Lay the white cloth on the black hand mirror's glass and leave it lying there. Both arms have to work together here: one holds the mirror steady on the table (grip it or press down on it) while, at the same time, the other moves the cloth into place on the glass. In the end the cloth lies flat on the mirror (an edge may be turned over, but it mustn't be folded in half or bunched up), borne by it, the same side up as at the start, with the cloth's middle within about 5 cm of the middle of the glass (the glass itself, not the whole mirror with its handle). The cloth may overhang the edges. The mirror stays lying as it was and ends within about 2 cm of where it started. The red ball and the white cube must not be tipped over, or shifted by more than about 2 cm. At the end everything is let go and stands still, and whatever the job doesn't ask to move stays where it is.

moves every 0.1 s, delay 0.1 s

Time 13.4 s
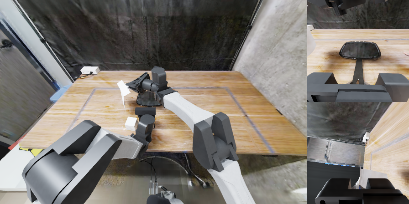C546 R462587370418510557518598510007 L489632347502528596600500498028

R500499504 L502502498
R501499504 L501502499
R500499504 L500502499
R501499504 L500502499
R501499504 L501502499
R500499504 L501502499
R501499504 L501502499
R501499504 L500502499
R501499504 L501502499
R501499504 L500502499
R501499504 L500502499
R500500504 L500502499
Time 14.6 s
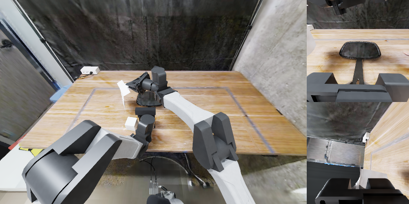C546 R462587370419510558519598509007 L489632347502528596600500498028

R500501503 L501502499
R500503502 L501502499
R500504501
R500503501 L500502499
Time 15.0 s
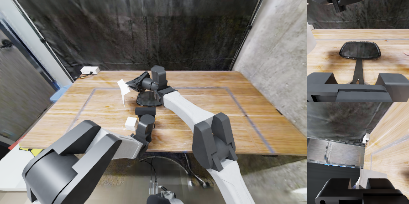C546 R462587371419510558519598509007 L489632347502528596600500498028

hold
hold
hold
R500498500
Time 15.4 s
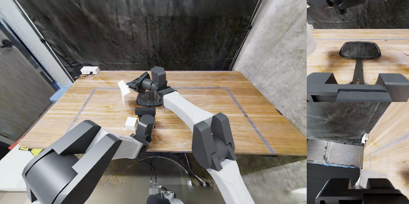C546 R462588371420511558520598508007 L489632347502529596600500498028

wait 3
R505505503502502496493
R511511507505503492493
R520522512508504485493 L500500499
R526530515509505480493
R535534519509507477493
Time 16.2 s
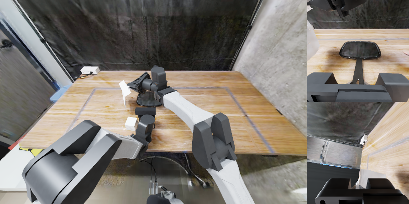C546 R464591372422515560529594515007 L489632347502529596600500498028

R541535523509508476493
R537529519507506481493
R537527518507506481493
R537527518507505481493
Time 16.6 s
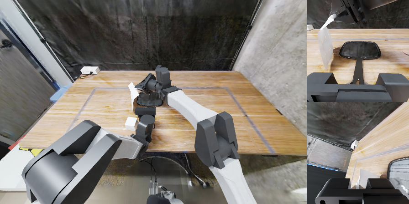C546 R475599379430524567548585520007 L489632347502529596600500498028

R534526516506505482493 L500499500
R537528517505505482493
R540529519506505481493
R539528518505505482493
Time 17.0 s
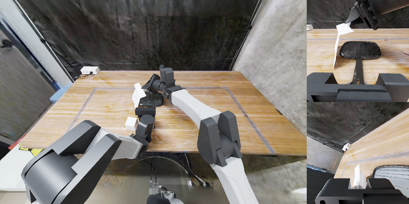C546 R484605383438530572563574523007 L489632347502529596600500498028

R540528518505505481493
R541528517506504481493
R539526516506504481493
R536526514506503483493
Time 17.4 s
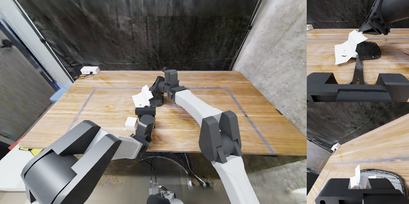C546 R495613388447536576576560524007 L489632346502529596600500498028

R532526512504503484493
R527525510503502486493
R523524507502501488493
R519519506502501491493
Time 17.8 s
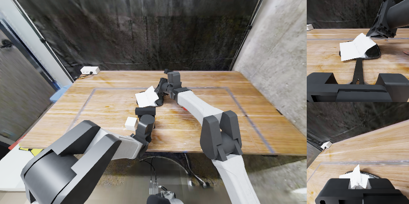C546 R502620391453540579584548525007 L489632346502529596600500498028

R516513505502501493493
R514511504502501494493
R512511503502501495493
R512514503501501495493
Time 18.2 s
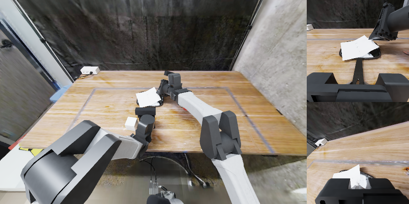C546 R505622392456541580587542526007 L489632346502529596600500498028

R512516503501501496493
R512518503501501496493
R511516502500501497493
R510514502
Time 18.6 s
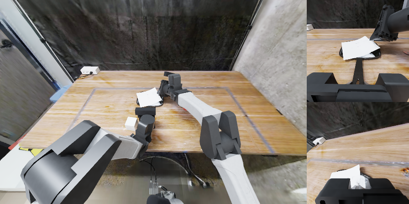C546 R506624393457542580588539527007 L489632346502529596600500498028

R508512501
R507510501
R507509501
R507508501
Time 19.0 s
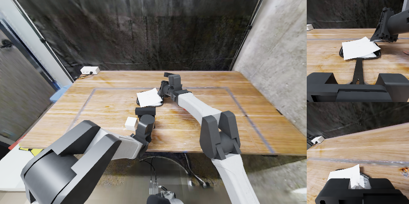C546 R507625393458542580589538527007 L489632346502529596600500498028

R506508501
R506508501
R507508501
R506508501
R506508501
R506508501
R506508501
R506508501
R506508501
R505507500
R503505500
hold
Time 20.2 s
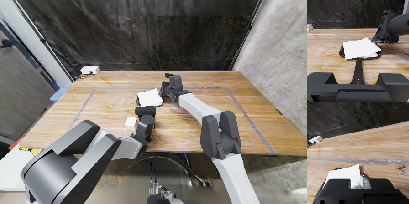C546 R509627393459543580589538525007 L489632346502529596600500498028

hold
hold
hold
hold
hold
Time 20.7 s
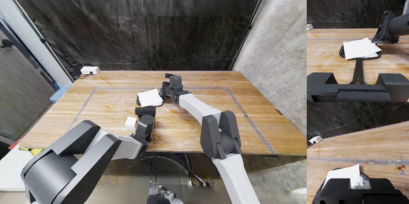C546 R509627393459543580589538526007 L489632346502529596600500498028

hold
hold
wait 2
R498498499500500500514
R498496499
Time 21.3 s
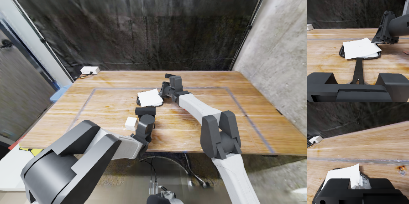C546 R509627393459543580589538526007 L489632346502529596600500498028

R497494499501500500513
R496492499
R499489497
R502483496
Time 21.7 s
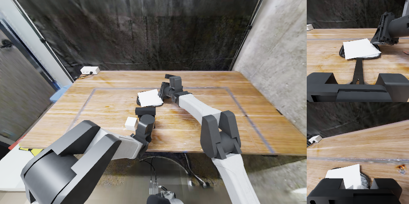C546 R509629393459543580589538525020 L489632346502529596600500498028

R505471490501500500510 L500500500500500500514
R507458484501499500510 L500500500500500500508
R511449476500499500512 L500499501500497500509
R515442473 L501498501500494498500
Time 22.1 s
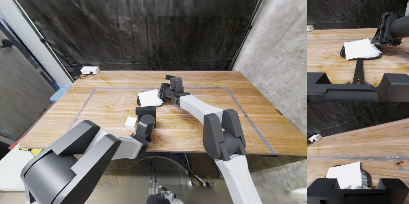C546 R510627388459546579589537525032 L489632346502530596600503497033

R516439475504500501500 L498497501500491498505
R516434473505500502500 L498485500501493496500
R515434472506499502500 L499473499501495495500
R511442477507499502500 L499460494502496494500
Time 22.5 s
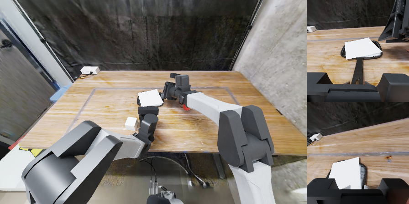C546 R516618378461548578590537522035 L489631345498533595600507500039

R506449485507499502500 L499448493504496493500
R503457491507499502500 L498444491505495493500
R501467494505498502500 L497462494504495493500
R500472496504498502500 L495473489502495494505
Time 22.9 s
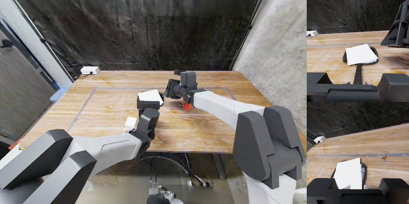C546 R518611374461546579590537523035 L490615342499530596600505499039

R500472498504499502500 L494481487500495495505
R500472498504499502500 L494480484501495495500
R500472498504499502500 L494478485502495494500
R499471498504499502500 L494483487502495494500
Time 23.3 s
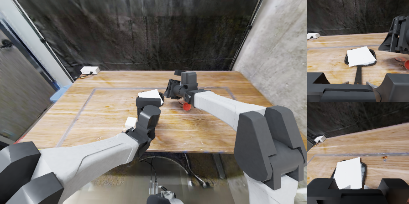C546 R519611374460546579590537523035 L491609338499530595600506499044

R499471498504499502500 L492491491502495495500
R500472498504499502500 L492495492501495495500
R500472498504499502500 L493496493501495495500
R500472498504499502500 L494493493502495494500
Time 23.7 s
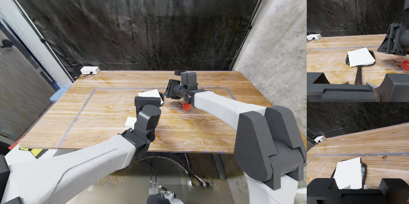C546 R519611374460546579590537523035 L490607335499532595600507499044

R499472498504499502500 L495490494503495494500
R499472498504499502500 L495489494503495494500
R499474498504499501500 L494491495503495494500
R500477498503499501500 L494494497503495493500
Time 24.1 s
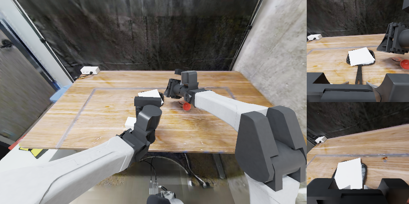C546 R518609374460545580590537524035 L490604333499532595600507499044

R500480498503499501500 L494496499503495493500
R500481498503499501500 L495498500503495494500
R500481498503499501500 L495498501503495494500
R500481498503499501500 L495497501503495494500
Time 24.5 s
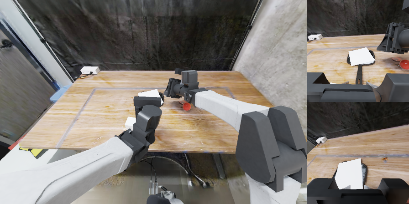C546 R518609374460545580590537524035 L490604333498531595600507500044

R500480499503500501500 L495497501503495493500
R500480499503500501500 L496497501503495493500
R500480499503500501500 L496497501503495493500
R500480499503500501500 L496497501503495493500
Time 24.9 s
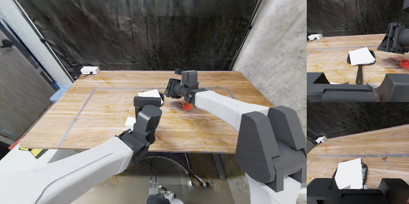C546 R518610374459545580590537524035 L490604333498532595600507500044

R500480499503500501500 L496496502503495493500
R500481499 L496496502504496493500
R500487499 L496496502504496493500
R500495499 L497495502504496493500
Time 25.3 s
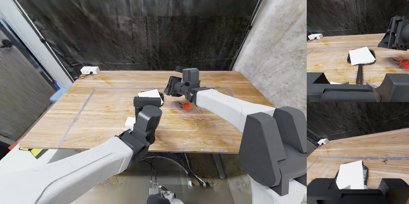C546 R518603374459542581589537526035 L490605332498532595600507500044

R500503500 L497495502504496493500
R500505500 L497495502504496493500
R500505500 L497495502504496493500
R500505500 L497495502504496493500
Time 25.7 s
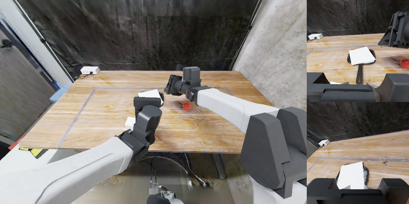C546 R518603374459541581589537526035 L490605332498533594600507500044

R500505500 L497494503504496494500
R500505500 L498492504504497495500
R500505500 L499492504504497496500
R500505500 L499493504503498497500
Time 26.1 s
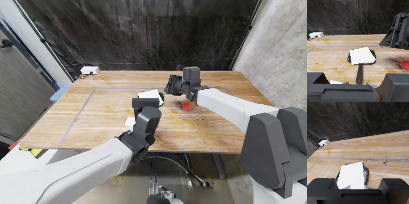C546 R518603374459541581589537526035 L489605332497531595600503502044

R500505500 L499494503503498497500
R500505500 L499495503502499498500
R500505500 L499495503502499498500
R500504500 L499495502
R499504500 L499495503
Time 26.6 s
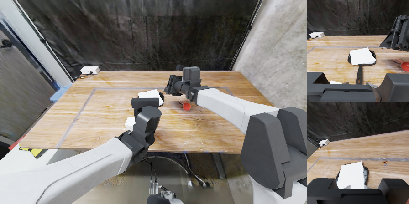C546 R519603374459542581589537526035 L489604332496531595600503503044

R499503500 L499495503
R499503501 L499496503
R499503501 L499496503
R499502501 L499496503
R499502501 L499496503
R499502501 L499496503
R499502501 L499496502
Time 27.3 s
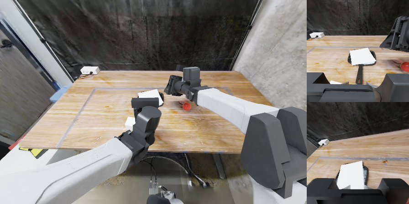C546 R519604374459542581589537526035 L489604332496531595600502503044

R499502501 L500496502
R499502501 L500498501
R499502501 L500498501
R499502501
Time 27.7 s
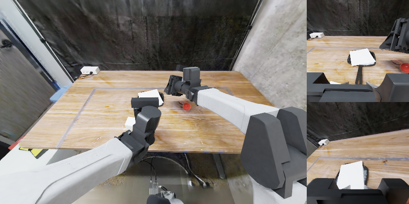C546 R519604374459542581589537526035 L489604333496530595600501503044

R499502501
R499502501
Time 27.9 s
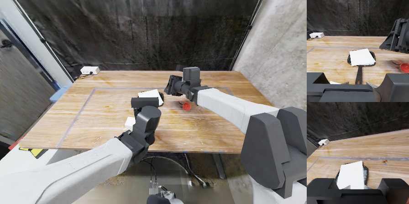C546 R519604374459542581589537526035 L489604333496530595600501503044

done
